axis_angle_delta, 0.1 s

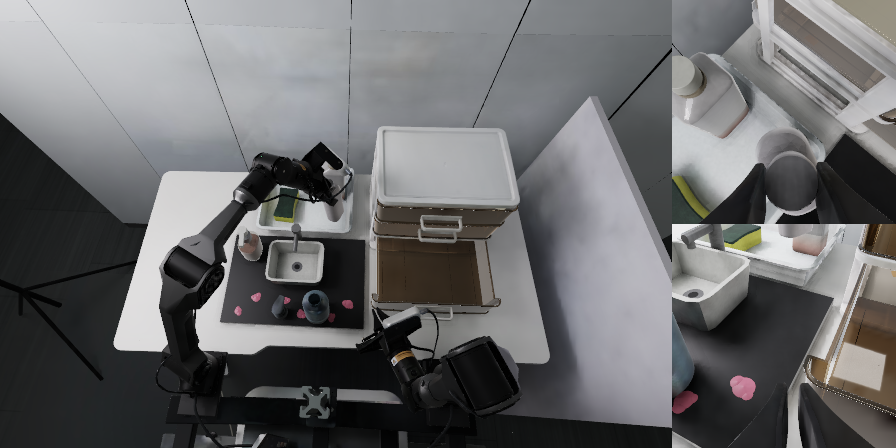R 141 -126 115, 83 36 -43, 41 -91 3, 6. L 437 7 240, 34 -47 -81, -75 -66 6, 26. Camera -86 -45 1047, 46 3 -89, 4 -100 -1

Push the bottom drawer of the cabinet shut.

right position: -0.5 -1.4 -2.6; rotation: 0.07 0.59 -0.81 8.5; gripper: 0.0
left position: 2.2 0.4 -1.7; rotation: 0.53 0.10 0.84 8.2; gripper: 0.0
